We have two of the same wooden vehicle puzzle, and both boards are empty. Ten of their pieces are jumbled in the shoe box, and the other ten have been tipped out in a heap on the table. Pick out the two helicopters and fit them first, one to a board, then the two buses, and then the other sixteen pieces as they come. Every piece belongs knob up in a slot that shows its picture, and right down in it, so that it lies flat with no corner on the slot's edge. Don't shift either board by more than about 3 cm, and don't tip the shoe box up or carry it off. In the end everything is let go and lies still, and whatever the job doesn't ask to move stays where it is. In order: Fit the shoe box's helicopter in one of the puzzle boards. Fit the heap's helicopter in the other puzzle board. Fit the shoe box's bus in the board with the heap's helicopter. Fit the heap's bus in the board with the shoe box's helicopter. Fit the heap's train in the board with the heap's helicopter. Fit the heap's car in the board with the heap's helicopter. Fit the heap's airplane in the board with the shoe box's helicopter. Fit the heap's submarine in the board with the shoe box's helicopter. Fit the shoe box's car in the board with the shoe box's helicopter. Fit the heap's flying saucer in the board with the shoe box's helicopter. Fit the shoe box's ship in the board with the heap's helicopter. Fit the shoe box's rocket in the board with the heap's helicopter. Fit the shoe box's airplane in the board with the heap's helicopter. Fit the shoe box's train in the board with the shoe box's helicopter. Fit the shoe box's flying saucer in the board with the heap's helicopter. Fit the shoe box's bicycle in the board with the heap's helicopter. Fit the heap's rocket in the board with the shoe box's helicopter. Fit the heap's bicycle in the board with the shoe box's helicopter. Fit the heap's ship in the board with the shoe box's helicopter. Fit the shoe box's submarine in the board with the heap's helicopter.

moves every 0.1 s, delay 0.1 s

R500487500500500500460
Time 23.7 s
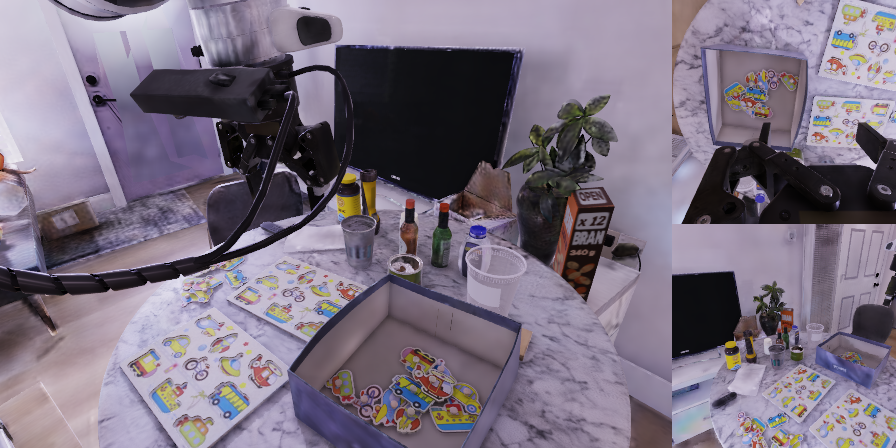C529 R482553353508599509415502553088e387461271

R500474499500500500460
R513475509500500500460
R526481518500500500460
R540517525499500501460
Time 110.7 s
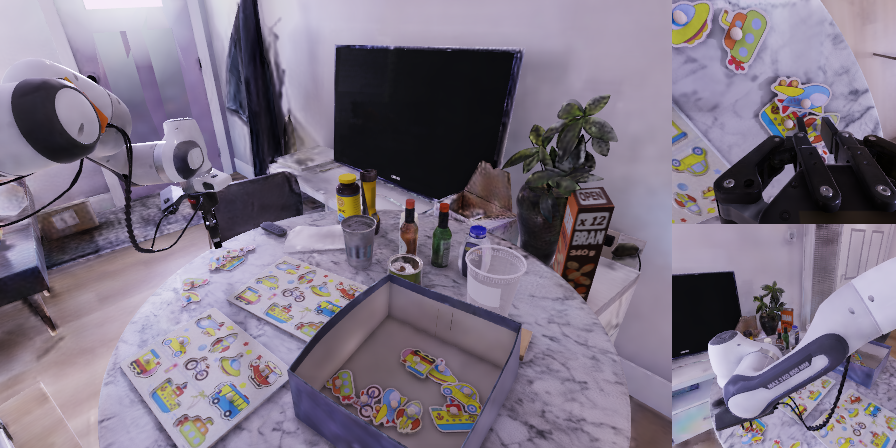C529 R405638476506600498459505591023e393526367

R498500496
R499500496
R499500497
R500500498
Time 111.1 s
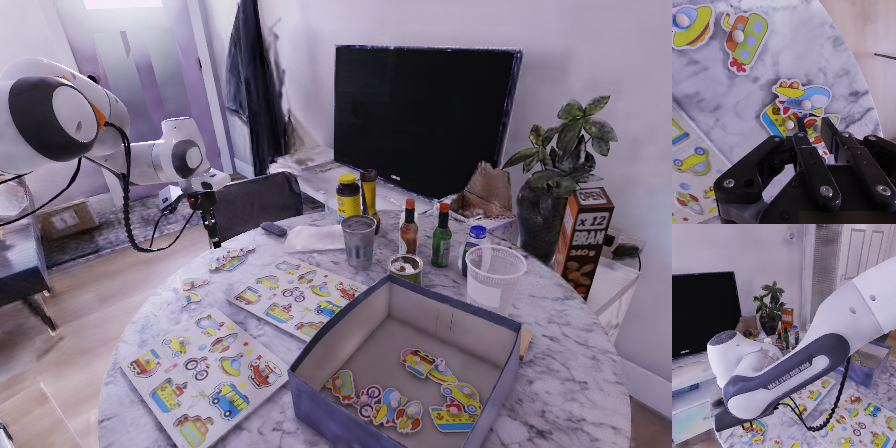C529 R405638476506600497459505591023e392526367

hold
hold
hold
hold
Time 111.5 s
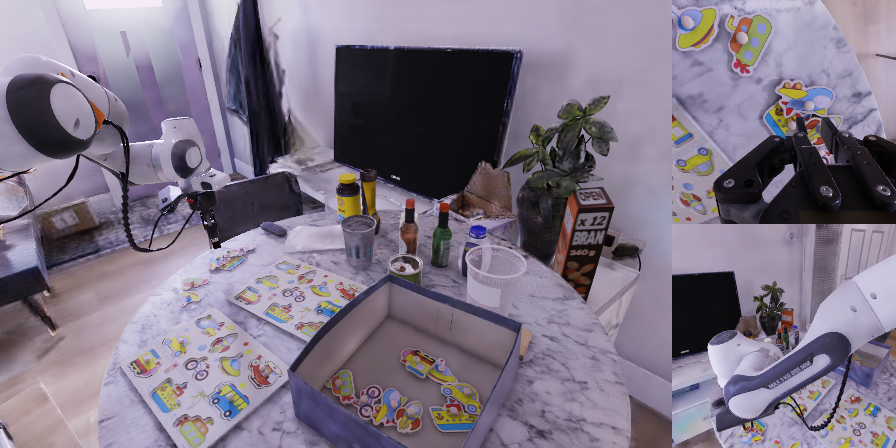C529 R405637475506600496460506591023e392525366

R500501502
R500501502
R500501502
R500501502
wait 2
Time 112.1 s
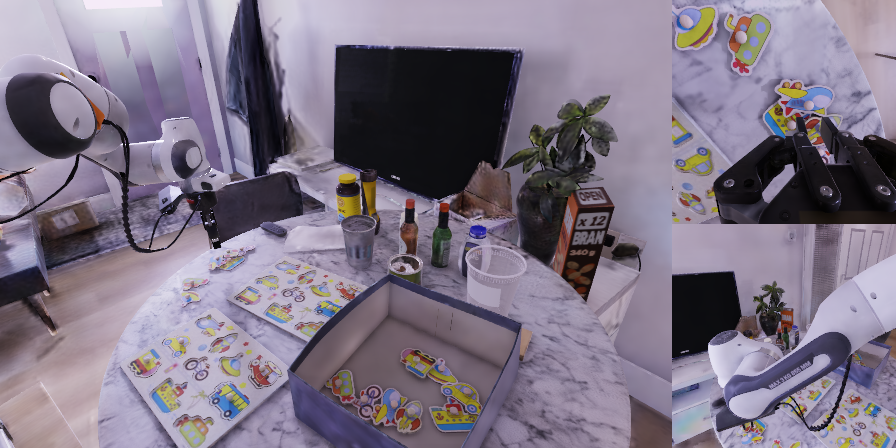C529 R405638475506600497460505591023e392525366

hold
R495511502
R490522504
R491526504
R493526505
R496521506
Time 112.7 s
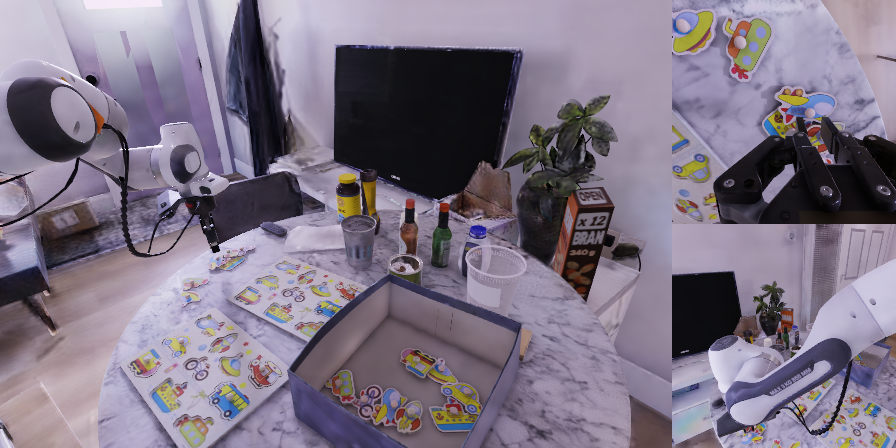C529 R403641474507600496459506591023e391526367

R498514506
R499512506
R499512506
R499513504
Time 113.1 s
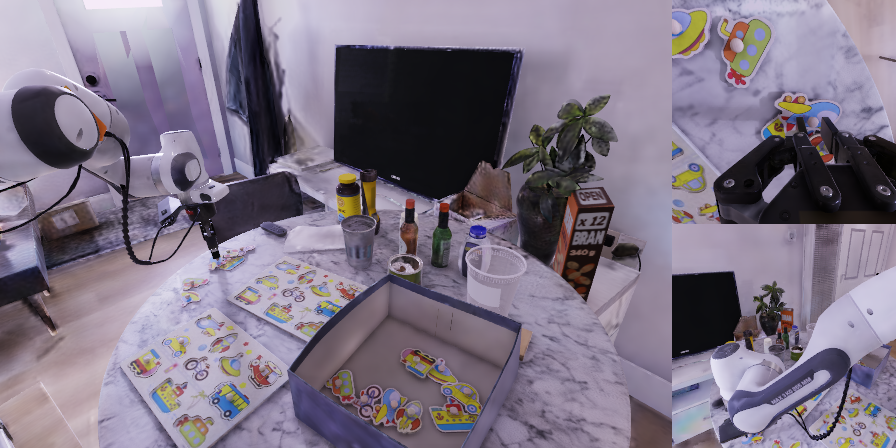C529 R403645474507600496458506591023e391529367

R499513503
R499512502
R499509502
R498507502
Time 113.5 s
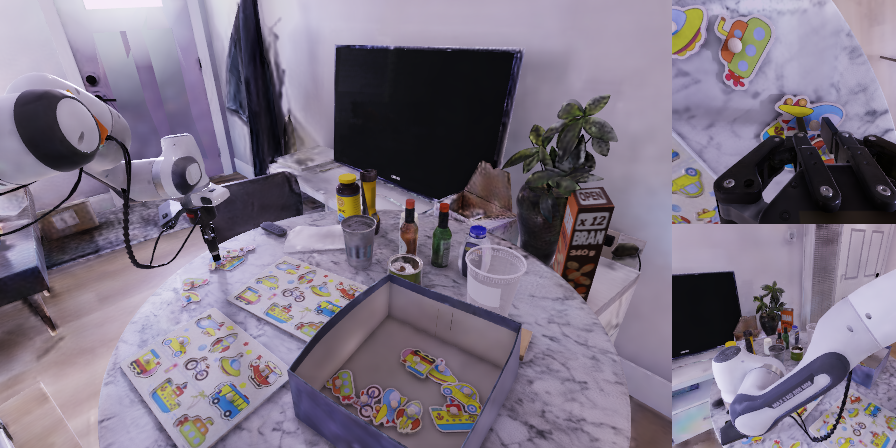C529 R403647473507600497458506591023e391530367

R498505503
R498505503
R498505503
R498504503
R498504503
R498503503
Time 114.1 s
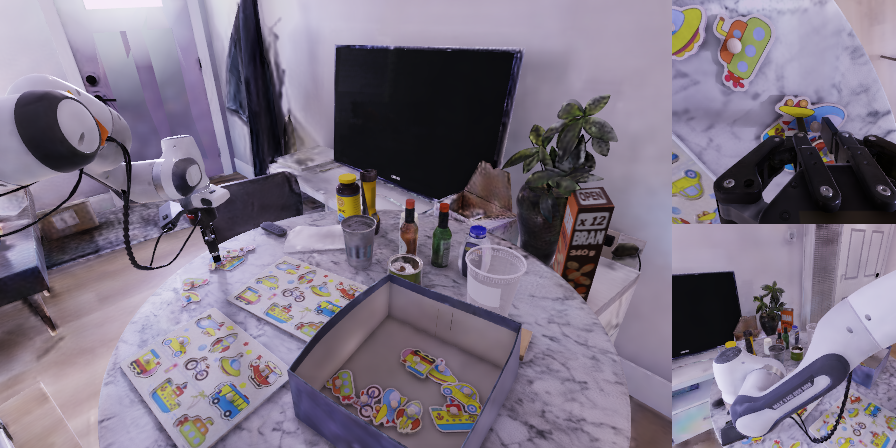C529 R403648473507600497459506591023e391530367

R498502503
R499501504500500501477
R500500503500500501477
R500500502499500501480
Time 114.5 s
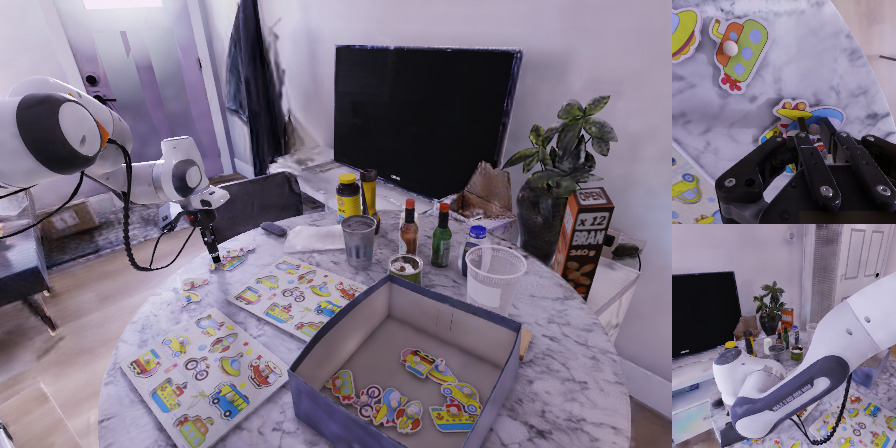C529 R402649474507600497459505591016e391531367

R500500500499500501488
R499482499499500500488
R498463498498500500488
R504449494498497500490
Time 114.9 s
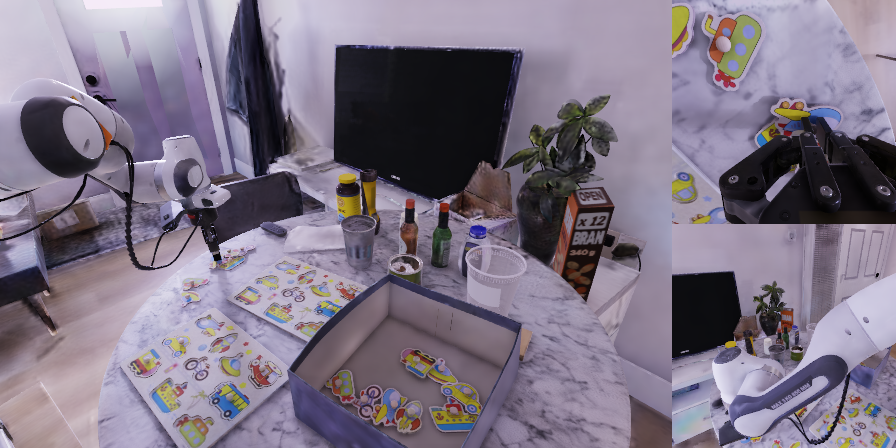C529 R403648475506600498459504591012e392531367

R510438488498495501490
R536453480497486501490
R560473471496478502490
R582495466496472502490
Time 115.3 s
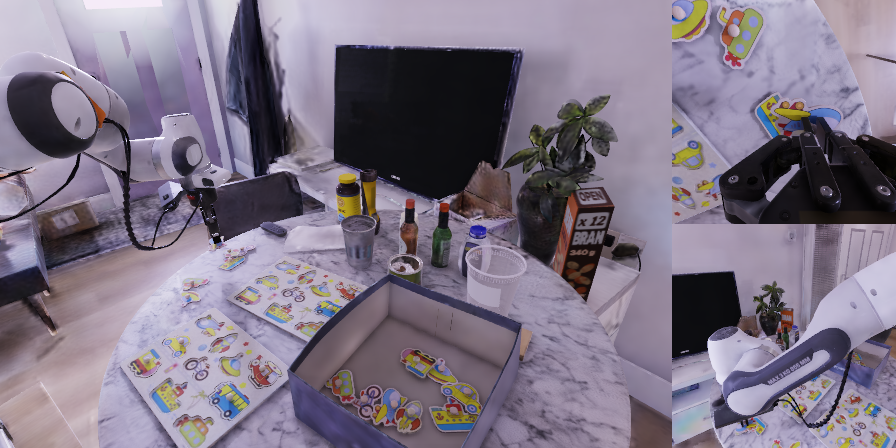C529 R407634477505600500454502589012e394524366

R593509465497468503490
R593516469499466503490
R590517472500464503490
R574518476501467502490
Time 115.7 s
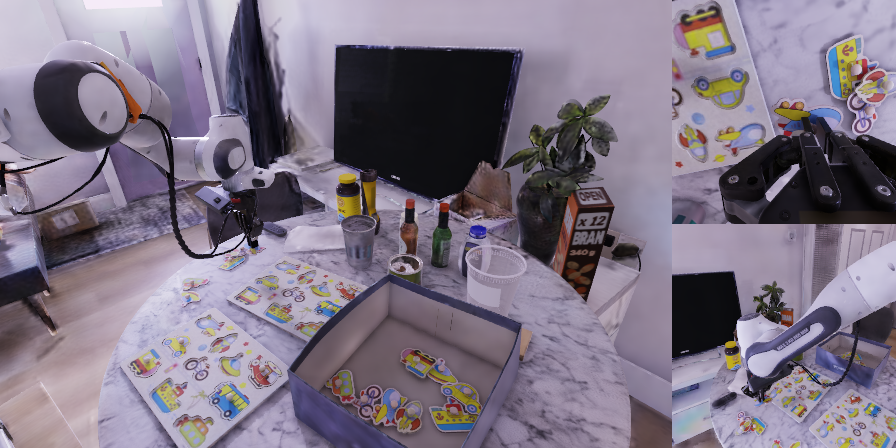C529 R436637470501600498432502573012e408521365

R561521480501470501490
R536517487501477499490
R518511494501481498490
R504505500501487498490
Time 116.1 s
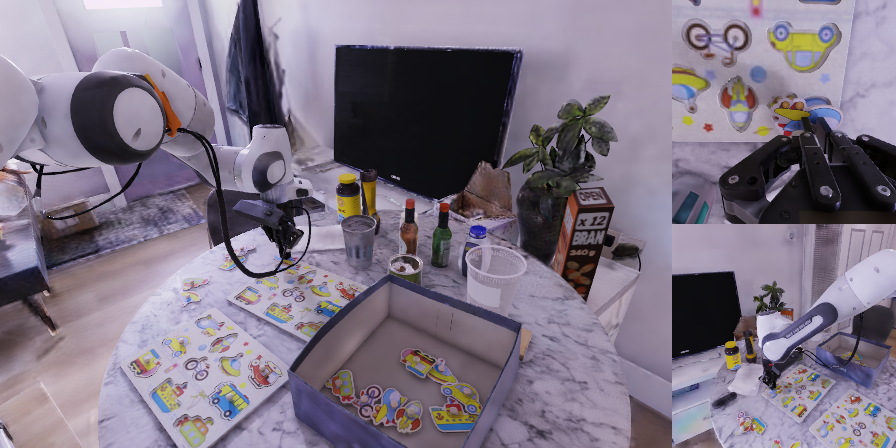C529 R455642463498600499416499555012e419523362

R498500503501491498490
R499499503501493497490
R501499501501494497490
R503500500500495497490
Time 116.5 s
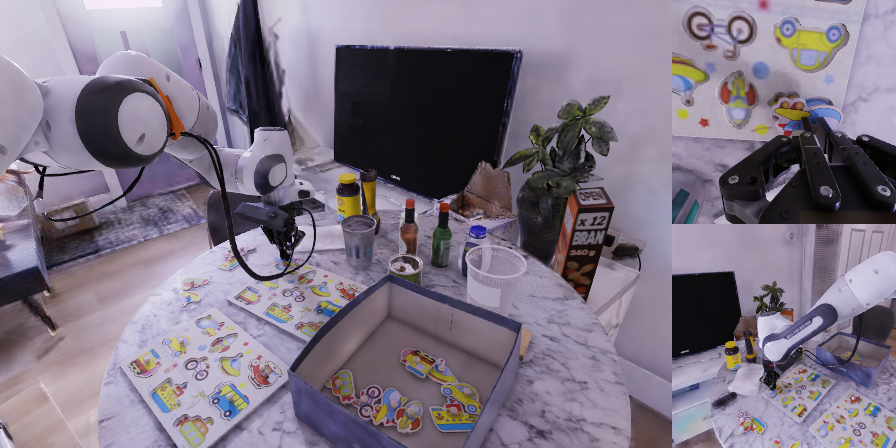C529 R455643463497600500413498550012e420524362

R503500499500495497490
R502500499500496497490
R501500499500498498490
hold
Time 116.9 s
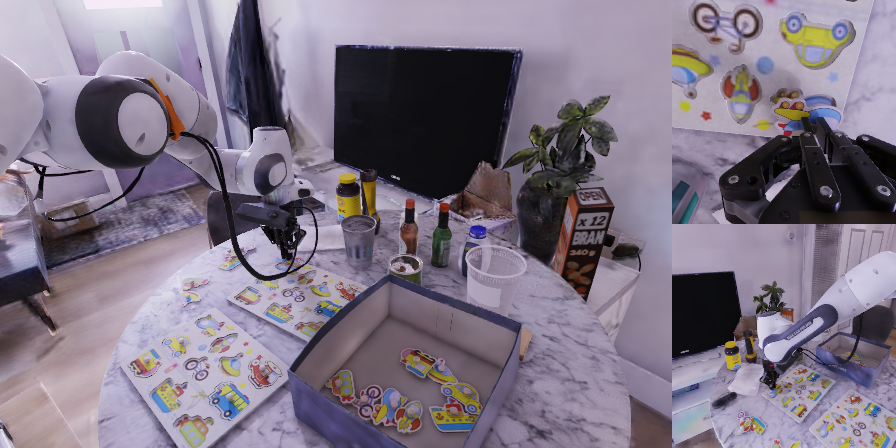C529 R456643464499600500412500547012e420524362

R499500498
R498500498
R499500498
R499499498
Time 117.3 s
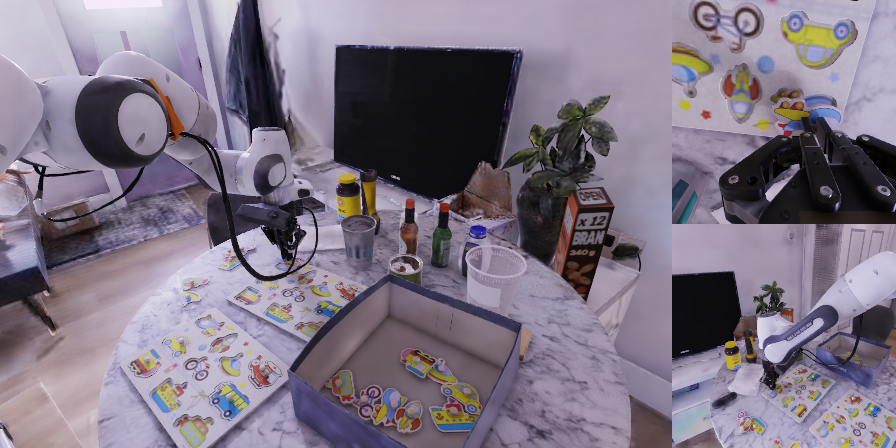C529 R455643464500600500411500546012e420524362

R500499498
R501498498
R501498498
R501497499
R500501497500500500490
R500504495
R499507495500499500490
R500509495
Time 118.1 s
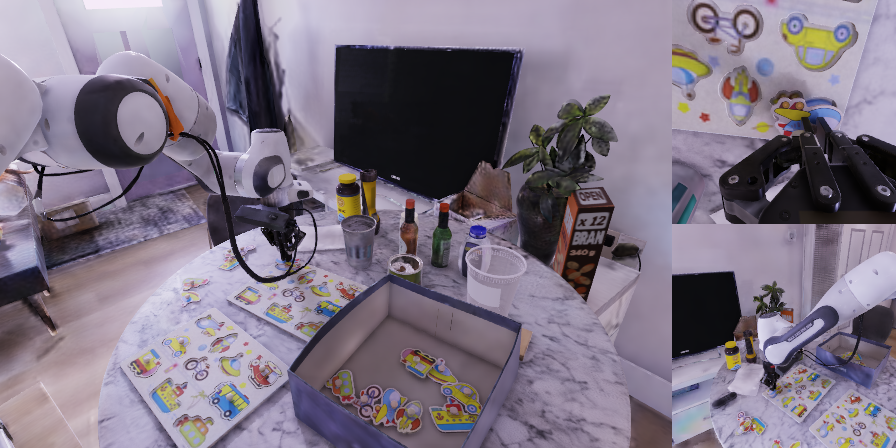C529 R455644463500600500411500546012e420524362

R500507497
R500506498
R501505500
R501505500
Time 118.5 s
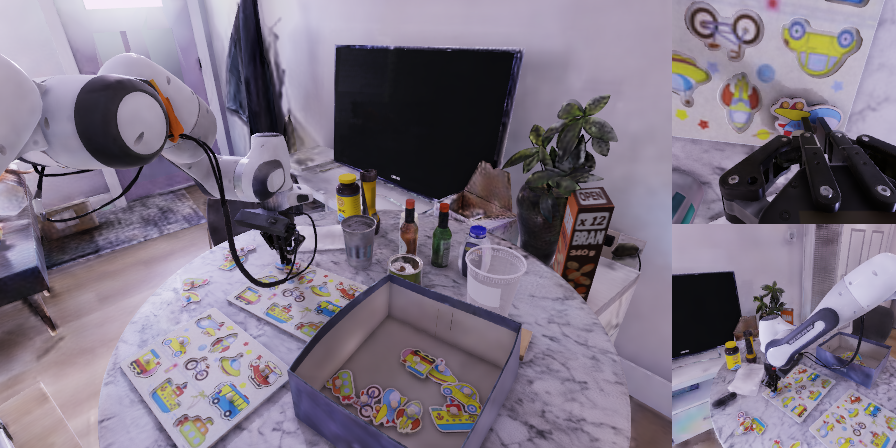C529 R455646462500600500411500546012e420524362

R501505501
R501505501
R501506502
R501506502
R501507502
R501507502
R501507502
R501507503
R502506503
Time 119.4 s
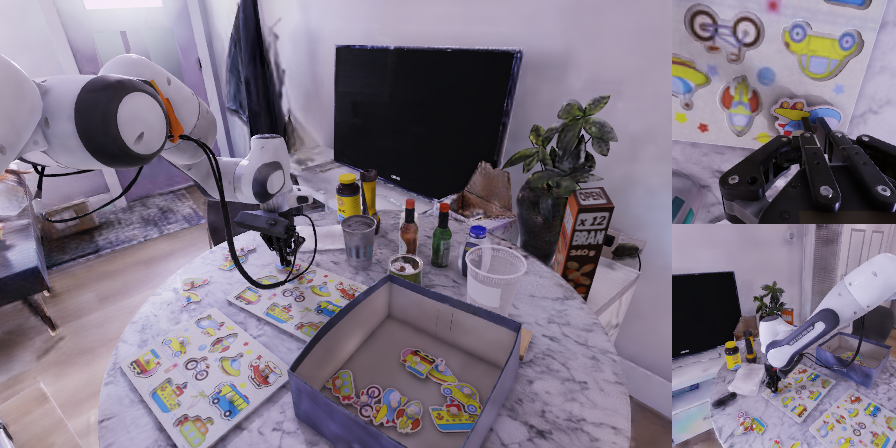C529 R455647461500600499411500546012e420524362

R502505503
R502503504
R502503503
R501503503
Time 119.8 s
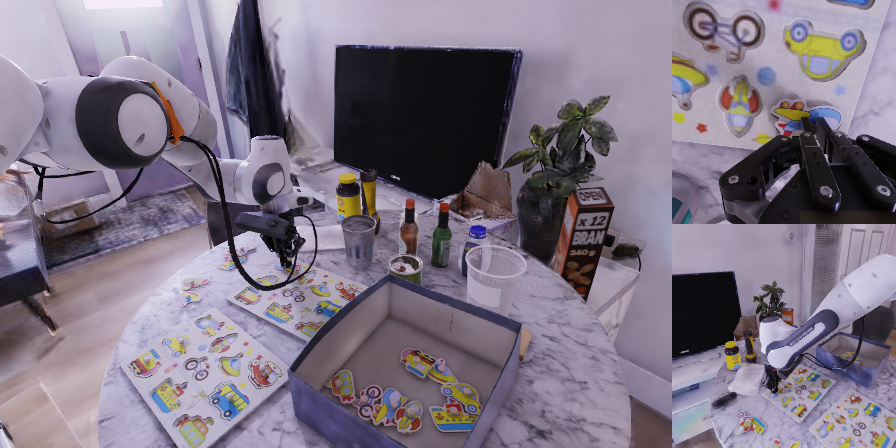C529 R455648461500600500411500545012e420525363

R501503502
R501503501
hold
hold
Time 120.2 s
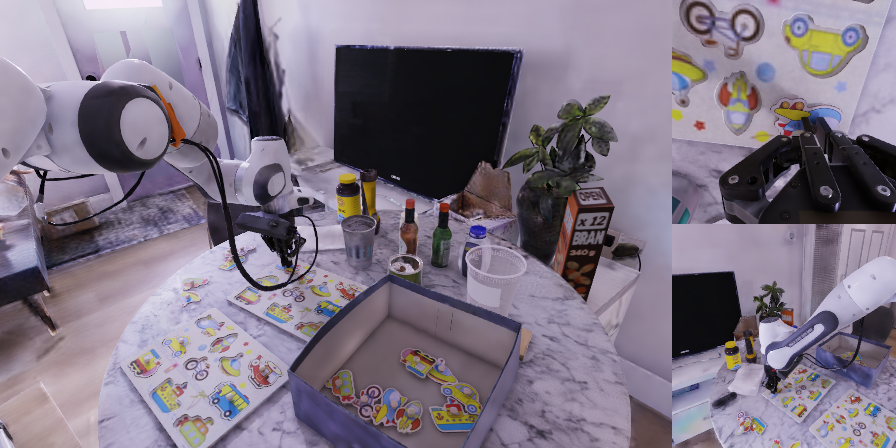C529 R455648462500600500411500545012e420526363

hold
hold
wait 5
R500500498500500500518
R500500498500500500518
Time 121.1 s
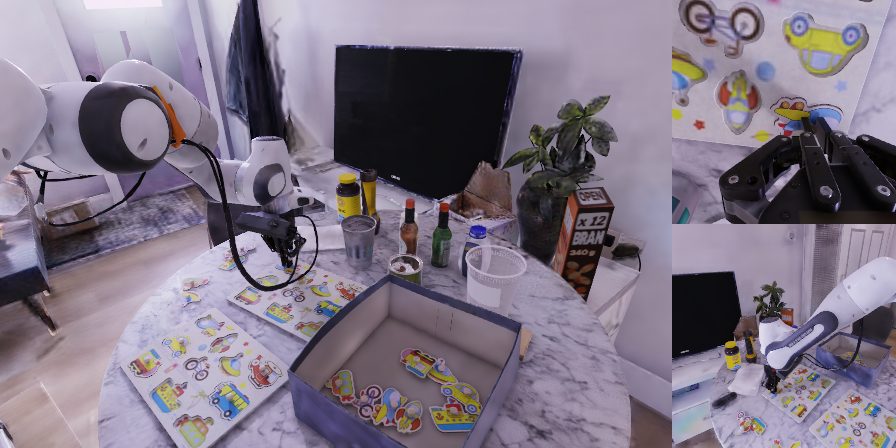C529 R455648462500600500411500545012e420526363

R500485498500500500518
R499469499500500500510
R494452494500502500494
R488437488500504501493
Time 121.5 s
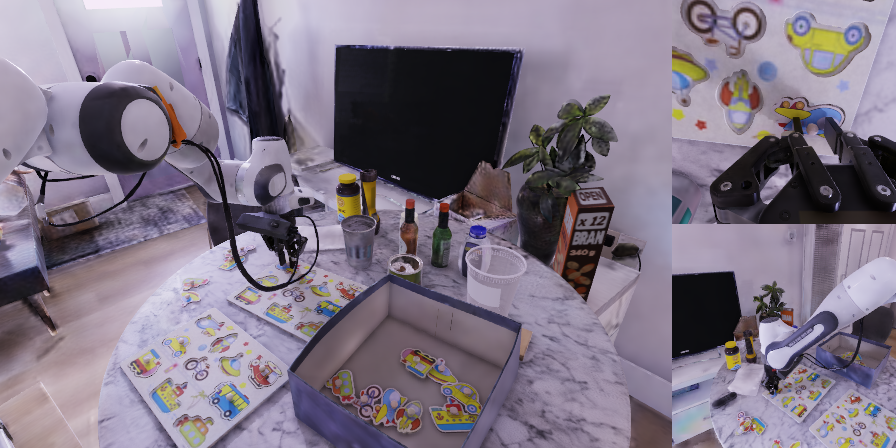C529 R456647463500600501411500545029e420525362

R465442476499514501495
R443453465498524502500
R421472462498534502500
R410486463499541501500
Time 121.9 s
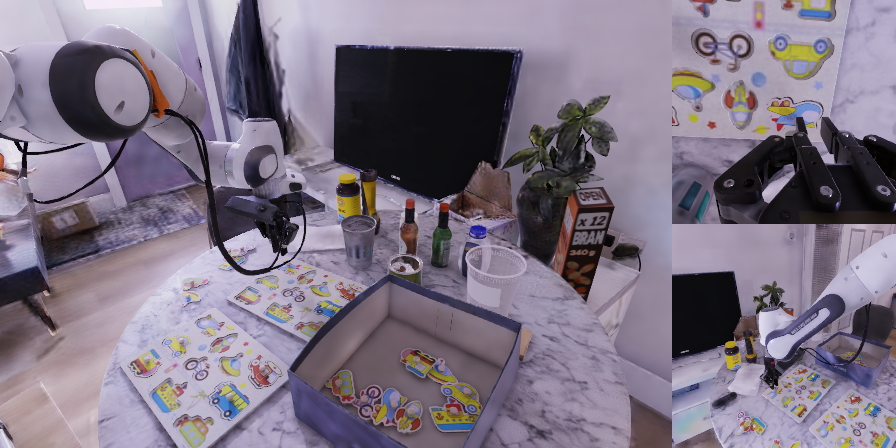C529 R449636460499600500417499556023e416514360

R408494466500546500500
R410497469500548499500
R415495473501548499500
R420492477501548500500
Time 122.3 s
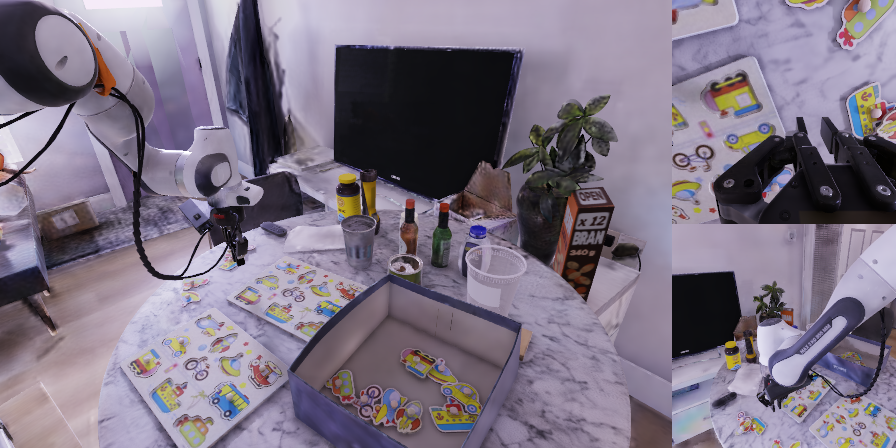C529 R422639454499600498447501585023e403505359

R431489482501543500500
R440487485501539500500
R457485489502530500500
R469485491502523500500
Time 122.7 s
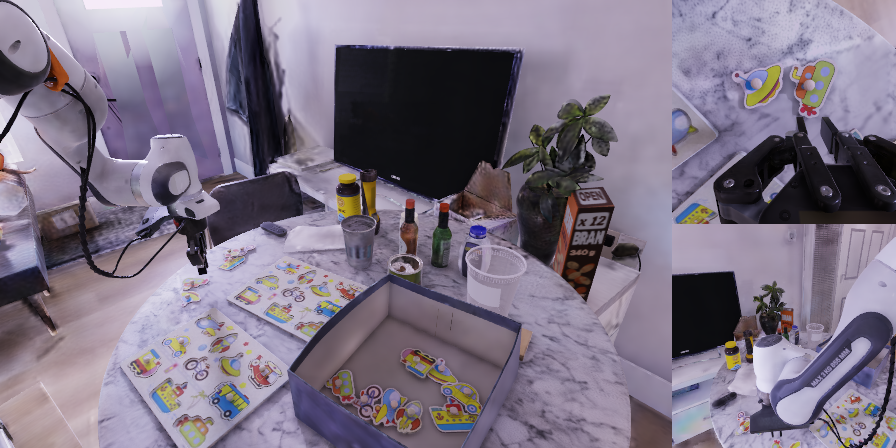C529 R401641450499600498484502599023e390503359

R483484493502515501500
R492484493502510501500
R496484494502507501500
R497485494502505501500
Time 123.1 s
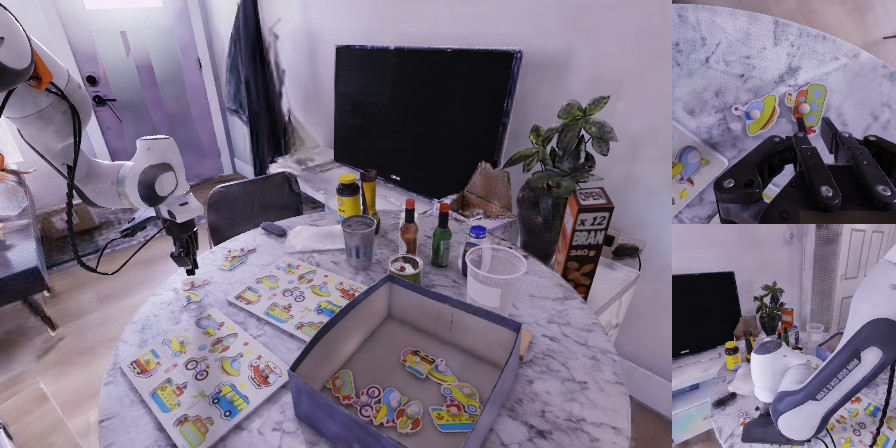C529 R396641450499600498497502600023e386502358

R495485494502504501500
R494485494502504501500
R494486493501503501500
R495490493
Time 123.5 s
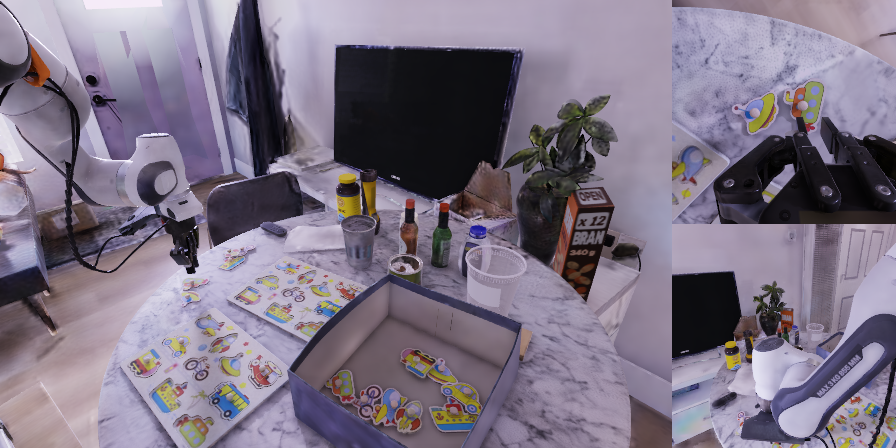C529 R395639450499600500499500600023e386501357

R498496494
R500500497
R501503499
R501504501
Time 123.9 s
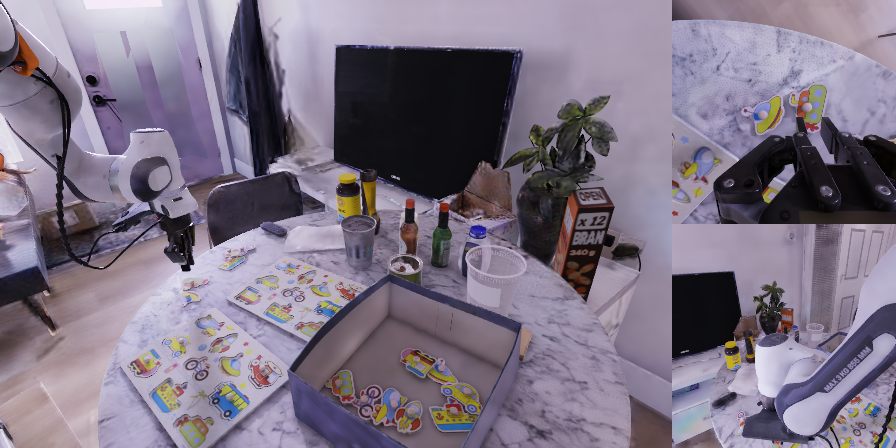C529 R394636448498600500501500600023e386498355

R501503503
R500502504
R500502504
R500502504
R500502504
R500502504
R500502504
R500502503
R500502502
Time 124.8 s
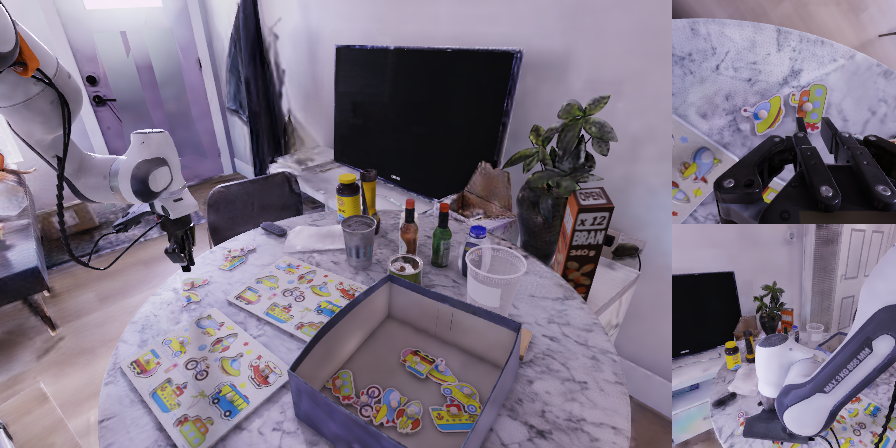C529 R394637448498600500501500600023e386498355

hold
hold
hold
hold
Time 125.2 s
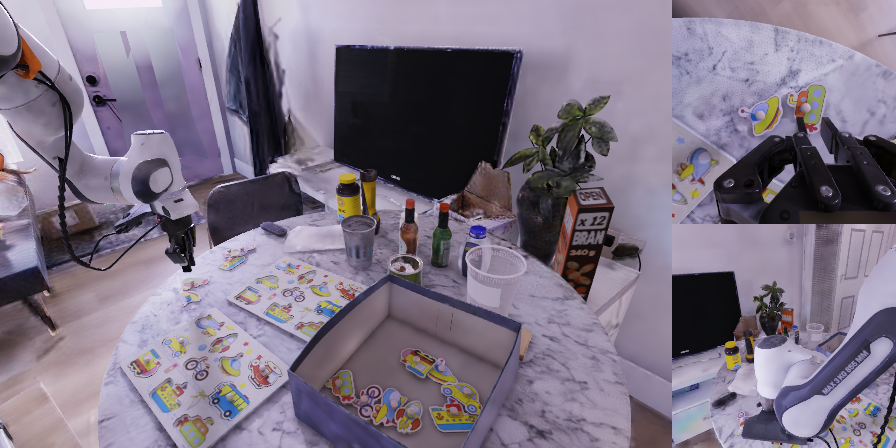C529 R394637448498600500501500600023e386499356

hold
R497512503499500499500
R493524507499500497500
R493528507
R494527505
R498519503
R501511502
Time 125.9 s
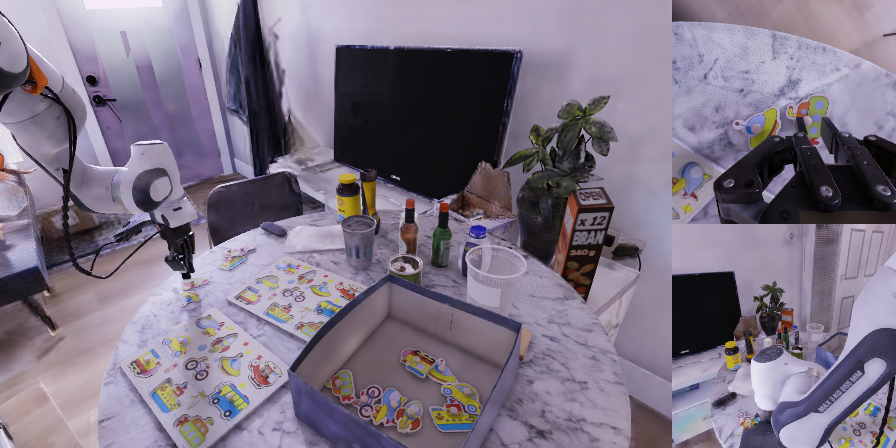C529 R392644449500600498500502600023e384504358

R502508501
R502508500
R501508499
R501508498
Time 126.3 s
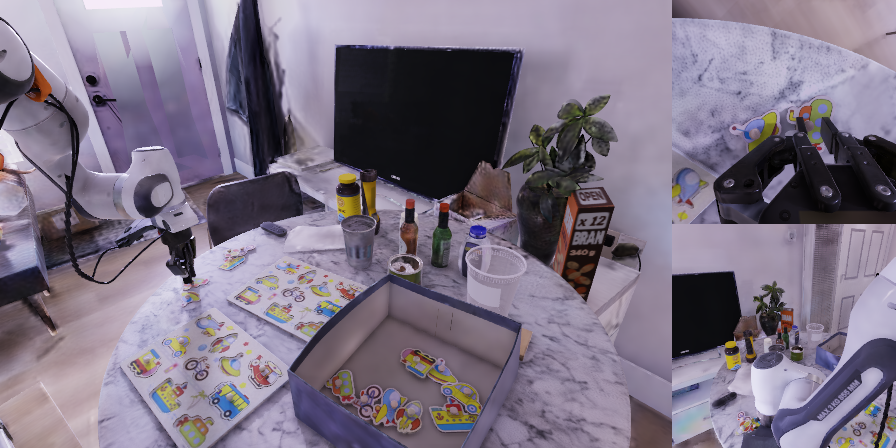C529 R392647449501600498500502600023e384506360

R501506498
R500504498
R500502499
hold
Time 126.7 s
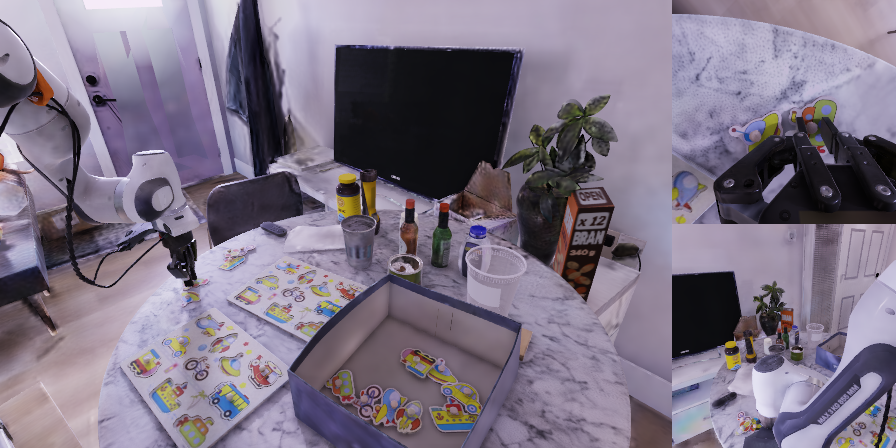C529 R393649448501600498500502600023e383507360

hold
hold
hold
R499500498
R499500497
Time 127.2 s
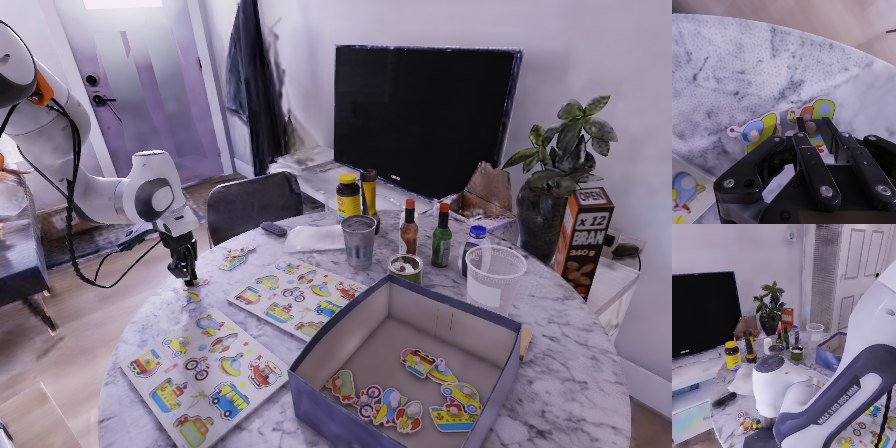C529 R393649449501600499501501600023e383507360

R499500497
R498499498500500501477
R498499499500500501477
R498499498499500501480
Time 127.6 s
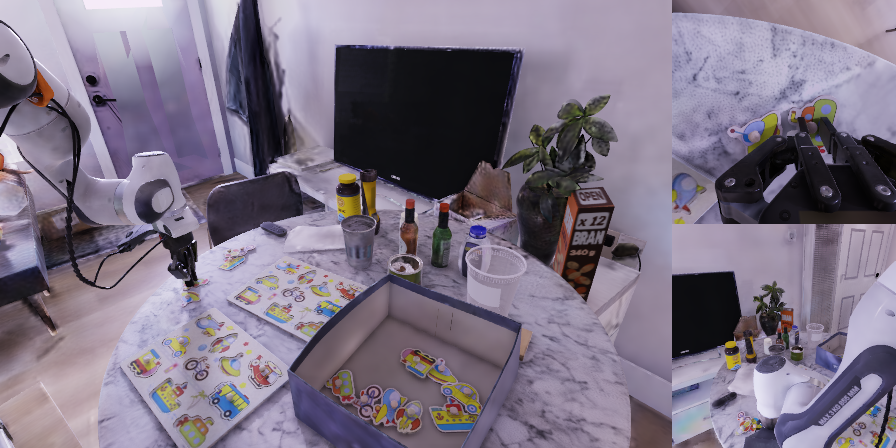C529 R393649449501600499501501600016e383507360

R499499498499500501487
R499482498499500501488
R499465498499500501488
R504444490499497500490
R509428481498493500490
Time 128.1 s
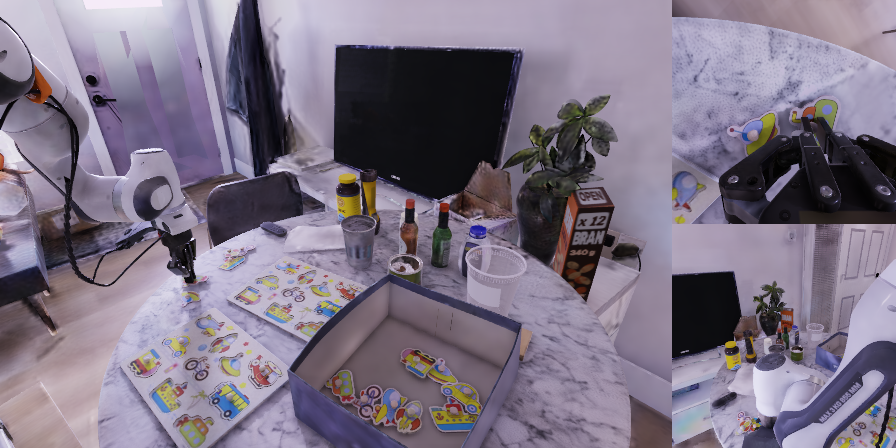C529 R392646450501600501501499600013e384505359

R530436464498478500490
R549449451497464499490
R567471444497450499490
R576486445497441500490
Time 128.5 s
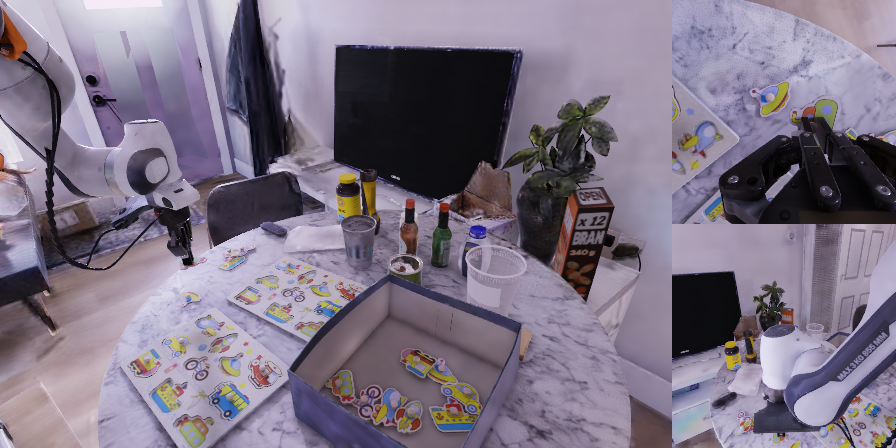C529 R399630443501600501480500598013e389492351

R577495452499436501490
R576499457500433501490
R574499461500432501490
R573499463500431501490
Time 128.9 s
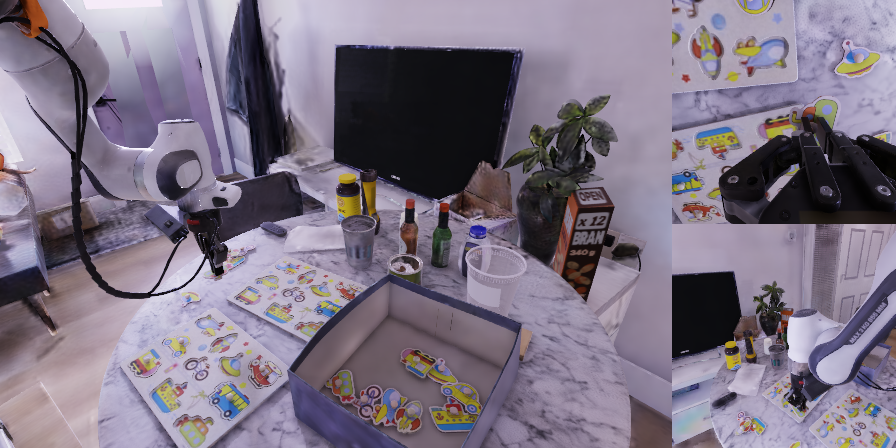C529 R423629429500600499427501569013e402485345

R573500464501431501490
R575501465501431500490
R577506465501430500490
R578511465501430500490
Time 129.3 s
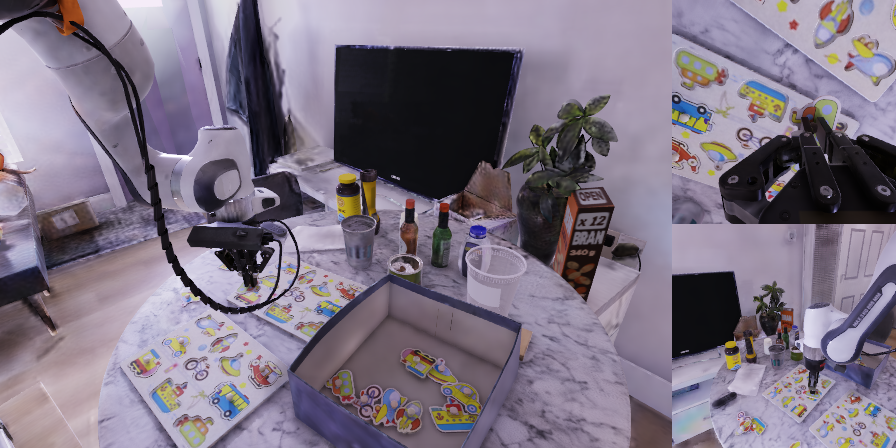C529 R445631418500600498400500508013e416484341

R576520466501431500490
R575529467501432501490
R562534473501439501490
R550535480502446501490
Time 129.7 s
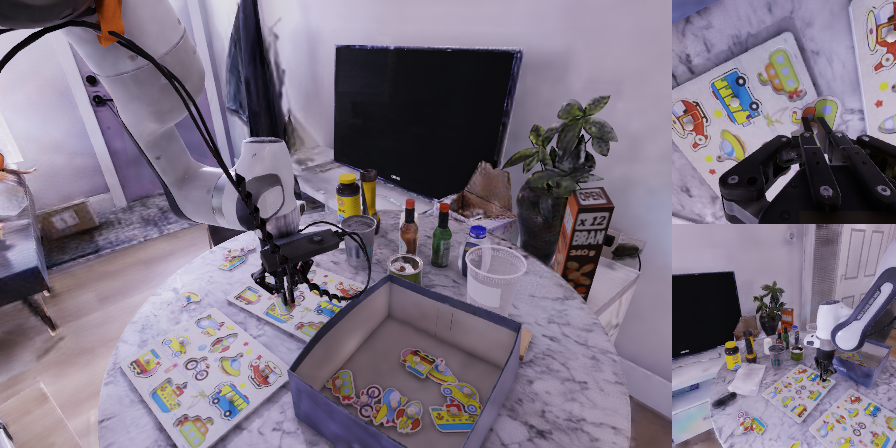C529 R467635405500600498417499444013e430485335

R533526493502458500490
R520517503502468500490
R512509508501480500490
R509504510501488499490
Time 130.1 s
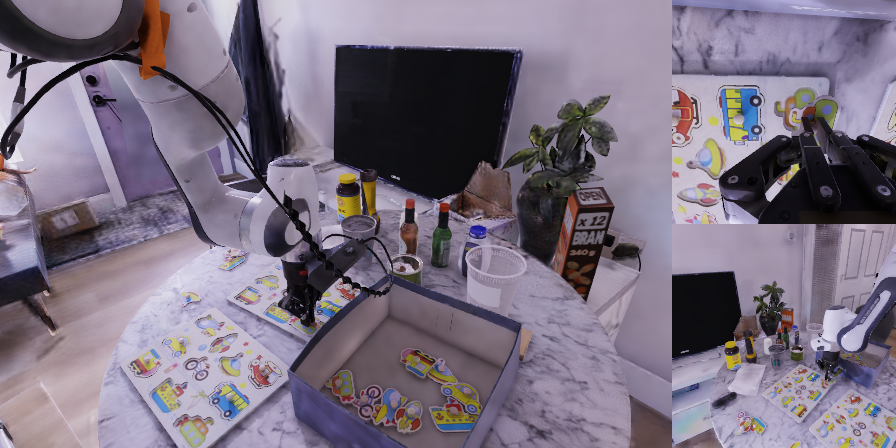C529 R475642400499600499445499416013e439490333

R510502508501493499490
R511503505500495499490
R512503504500496499490
R512503503500497499490
